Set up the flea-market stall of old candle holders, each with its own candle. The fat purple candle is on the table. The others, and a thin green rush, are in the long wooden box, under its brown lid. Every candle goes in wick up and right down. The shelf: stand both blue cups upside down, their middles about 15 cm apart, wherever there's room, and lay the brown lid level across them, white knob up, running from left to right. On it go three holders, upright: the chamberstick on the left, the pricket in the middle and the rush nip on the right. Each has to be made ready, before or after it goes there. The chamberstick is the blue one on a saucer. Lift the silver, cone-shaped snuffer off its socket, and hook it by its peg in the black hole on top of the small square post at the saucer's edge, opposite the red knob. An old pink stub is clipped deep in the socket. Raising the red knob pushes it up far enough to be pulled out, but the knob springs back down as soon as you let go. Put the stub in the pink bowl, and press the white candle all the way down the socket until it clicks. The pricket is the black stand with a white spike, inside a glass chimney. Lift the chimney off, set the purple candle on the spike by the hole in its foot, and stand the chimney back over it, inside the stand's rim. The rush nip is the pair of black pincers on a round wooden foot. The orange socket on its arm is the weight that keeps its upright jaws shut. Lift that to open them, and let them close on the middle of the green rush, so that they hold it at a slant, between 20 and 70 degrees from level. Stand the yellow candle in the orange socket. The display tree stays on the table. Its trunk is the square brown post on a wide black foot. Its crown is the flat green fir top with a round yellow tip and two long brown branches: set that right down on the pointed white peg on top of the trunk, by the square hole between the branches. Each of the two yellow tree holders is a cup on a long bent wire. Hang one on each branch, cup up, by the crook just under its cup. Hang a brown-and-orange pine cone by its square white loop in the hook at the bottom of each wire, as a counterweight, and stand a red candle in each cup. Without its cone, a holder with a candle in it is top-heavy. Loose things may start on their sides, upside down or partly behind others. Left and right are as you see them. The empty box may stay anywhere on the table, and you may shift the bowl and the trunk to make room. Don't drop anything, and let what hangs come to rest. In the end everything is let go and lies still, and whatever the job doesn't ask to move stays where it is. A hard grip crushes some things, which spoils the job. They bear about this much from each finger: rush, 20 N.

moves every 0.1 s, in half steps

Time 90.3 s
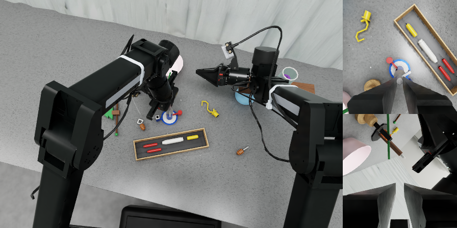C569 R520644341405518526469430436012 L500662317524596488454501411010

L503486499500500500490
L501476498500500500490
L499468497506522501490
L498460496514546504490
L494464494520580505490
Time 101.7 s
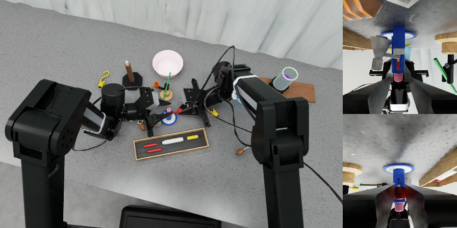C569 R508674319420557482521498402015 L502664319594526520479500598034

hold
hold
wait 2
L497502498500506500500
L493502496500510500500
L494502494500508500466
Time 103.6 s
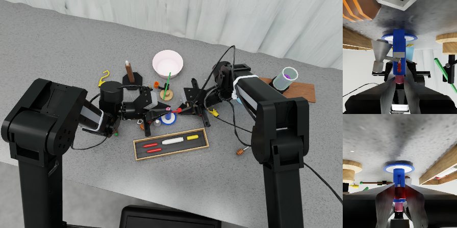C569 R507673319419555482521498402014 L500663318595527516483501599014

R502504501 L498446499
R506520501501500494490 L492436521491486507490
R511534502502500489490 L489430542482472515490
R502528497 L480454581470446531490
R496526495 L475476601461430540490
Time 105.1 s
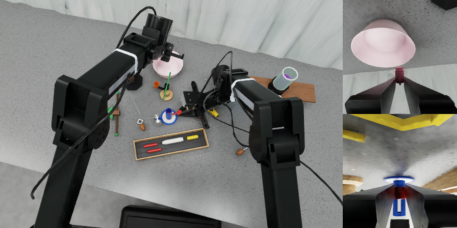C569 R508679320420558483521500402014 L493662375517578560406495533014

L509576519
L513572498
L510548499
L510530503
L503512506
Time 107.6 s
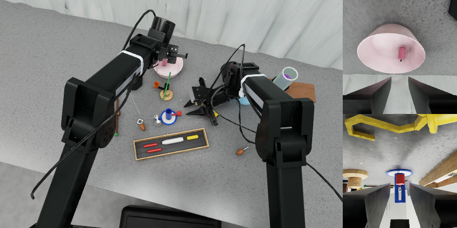C569 R514674321419556482520498402028 L496663373516581556402506519027

R517488503 L498432416458434441494
R508496502 L497440394449420433500
R503498502 L499458383447414436500
R505500503 L500468384447414444500
R505500503 L501480383445414452500
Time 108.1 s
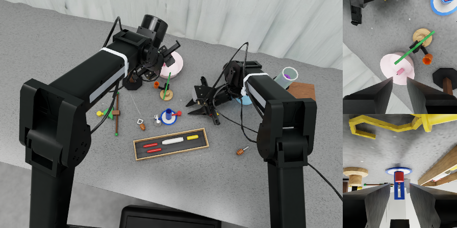C569 R515673321419556482521498402028 L495653348526590536425542449024

R505500503 L502486378445414456500
R503500502 L501498368442410461500
L501506359438404464500
L504518359440406472500
L505528361443410478500
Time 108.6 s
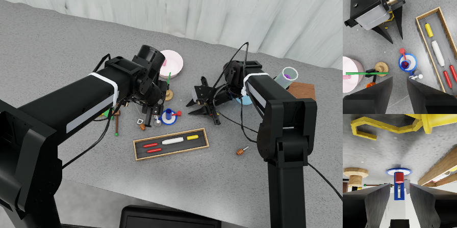C569 R516674321420557482521498402028 L495655315531594514491518402024

L504546377457432486500
L505558389468450491500
L507564425485474494500
L509564452496488495500
L508552479
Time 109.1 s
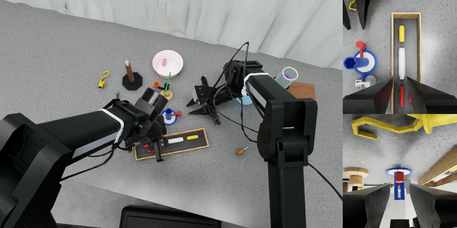C569 R516673321420557482521499402028 L497670294533594507519500402024

L504544489
L500520496
L498506496
L497498498
L494500494
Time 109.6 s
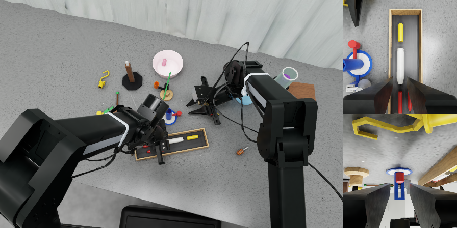C569 R516673321420557482521499402028 L498674294534594508520501402024

L492500493
L492500493
L496498495
L498498496
hold
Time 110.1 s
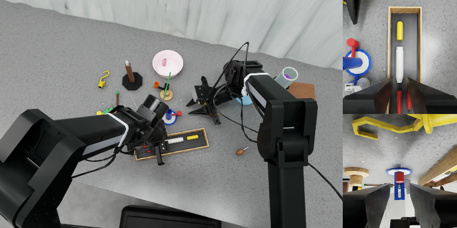C569 R516673321420557482521499402028 L497675293534594507520500402024

hold
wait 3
L503508502500502500500
L506516501
L508522502
L509524501
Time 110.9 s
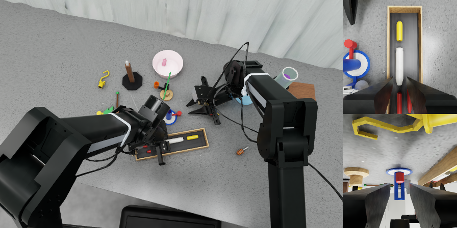C569 R516673321420557482521499402028 L498677293533594507519500402024

L508522502
L505518503
L503514502
L503512502
L503510499
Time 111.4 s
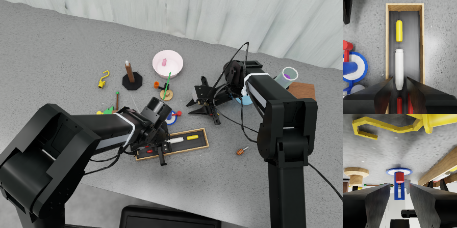C569 R516673321420557482521499402028 L499680294533594507519500402024

L503510499
L500508500500502500476
L500506500499502502476
L500506500499500502487
L498506499500500500487
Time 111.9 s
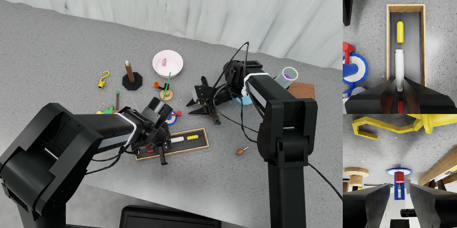C569 R516673321420557482521499402028 L500680294534594507519501402014

L499504497498500499487
L499504497
L499502497
L499502497
L499502497
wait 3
L498488499
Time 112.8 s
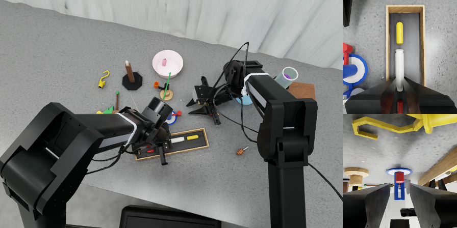C569 R516673321420557482521499402028 L500680294534594507518500402014

L500474500
L493444500
L490416506
L472388509
L457376507505500499490
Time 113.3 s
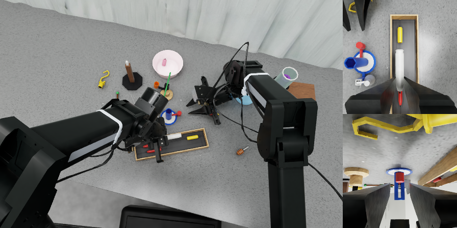C569 R516673321420557482521499402028 L496664294533594507519500402014

L446374517526518503490
L445378526544538507490
L455404537568562519490
L466426543585578529490
L481448549592584540490
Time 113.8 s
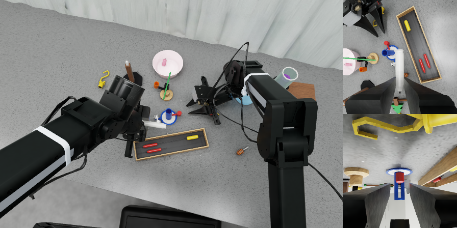C569 R516673321420557482521499402028 L484643299530590532477540411014

L490452557597582545490
L501464558598576555490
L508468562599572560490
L517476561593562566490
L525478561591554570490
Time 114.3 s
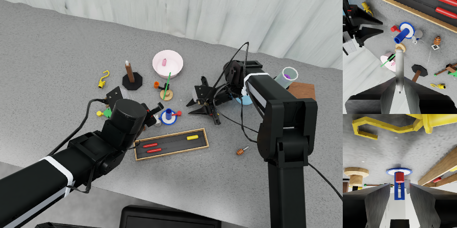C569 R516673321420557482521499402028 L484644309523568570416551479014

L534490552581542568490
L539492548573532561490
L544496540560522551490
L548500533552514542490
L550504525538506527490
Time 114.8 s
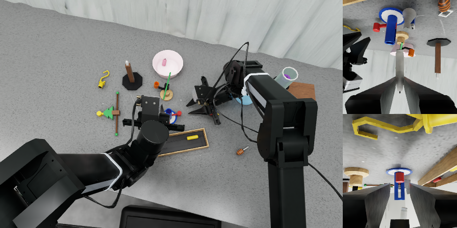C569 R516673321420557482521499402028 L493651316517543589401507515014

L549506519528504516490
L533504515518500506490
L518504508512500500490
L509496505509500496490
L507492504505500496490
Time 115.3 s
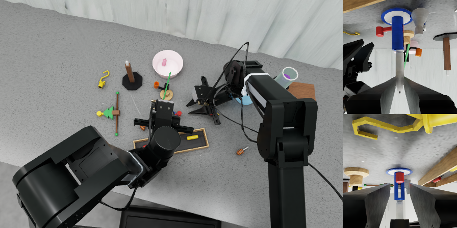C569 R516673321420557482521499402028 L498655318515535592401499516014

L505492503
L503492502
L504492500
L504492500
L504494500
L503494502
L503494502
L503494502
L502494501
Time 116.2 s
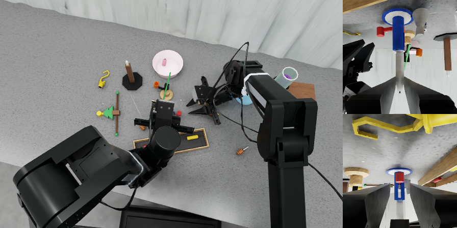C569 R516673321420557482521499402028 L498655318516536592401499517014

L502496501
L499496502
L499496502
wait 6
L500496500
L502494501499502497490
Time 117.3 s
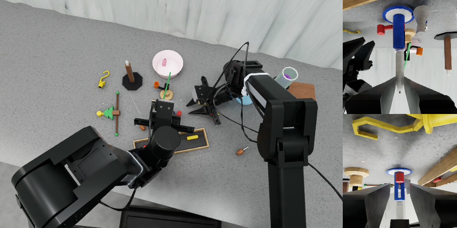C569 R516673321420557482521499402028 L499653318516535592401500517014

L502502501
L504514498
L503520499
L501526498
L501524498
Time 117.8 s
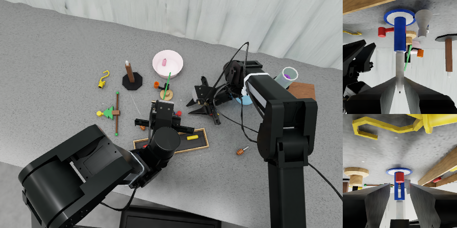C569 R516673321420557482521499402028 L499656318516535592401501517014

L501524498
L503524499
L503524499
L501524498
L501522498
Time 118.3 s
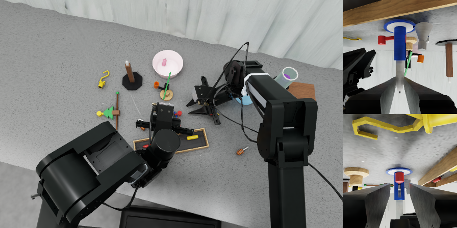C569 R516673321420557482521499402028 L499660318516534592401501517014

L503516499
L503516499
L501520498
L501520498
L501518498
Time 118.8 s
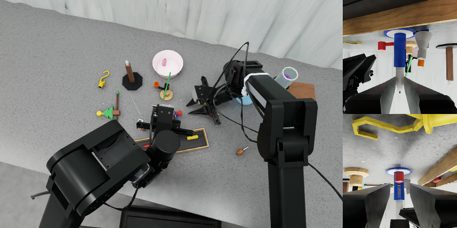C569 R516673321420557482521499402028 L499662318517534593401501517014

L501516498
L499516497
L501514498
L501514498
L499514497
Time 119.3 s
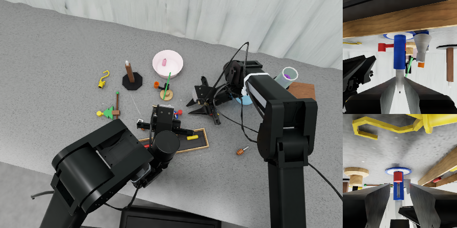C569 R516673321420557482521499402028 L499663318517533593401502517014

L498512496
L500512496
L500514496
L498512496
L498510496
L498506499
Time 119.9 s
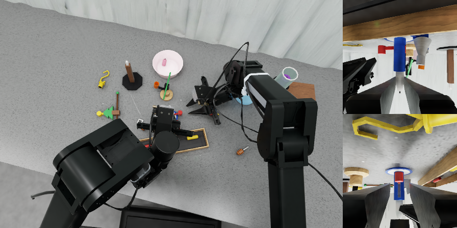C569 R516673321420557482521499402028 L499664318517534592402502518014

L498504499
L498504499
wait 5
L500502500500498500514
L500502500500498500510
L500500500500500500507
L504484505505500496500
R496482500501500491508 L502482492505500496500
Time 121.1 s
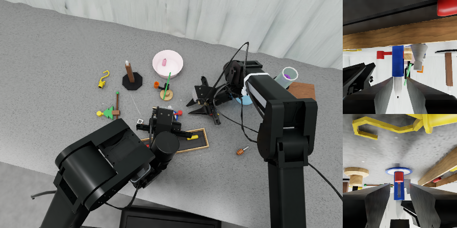C569 R516673321420558482521499402029 L498666317516536592402500518024

R490466497500498484508 L500478479
R468452495504498473505 L495472460
R453454489506500466500 L495468446502502497500
R451476492507504469500 L495476432502508497500
R463498497505506475500 L498486425502512497500
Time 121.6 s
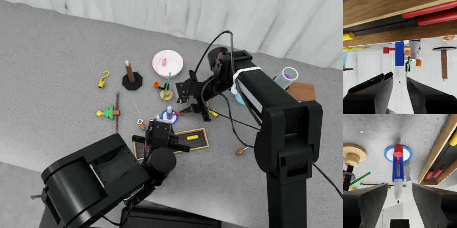C569 R507664319434574484523499403036 L497663304521537591402500522024

R486510501501506487500 L496492428504512498500
R498506503501504494500 L495492437505510496500
R501500505 L493492452504504493500
R501500505 L493494464503502495500
R500500504 L496494484
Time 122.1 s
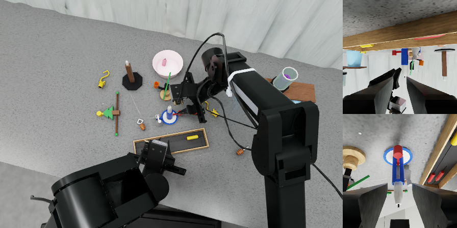C569 R506665319437577485521499402036 L496662291527535589404501529024

R500500504 L498494496
L500496500
L498496499
hold
hold
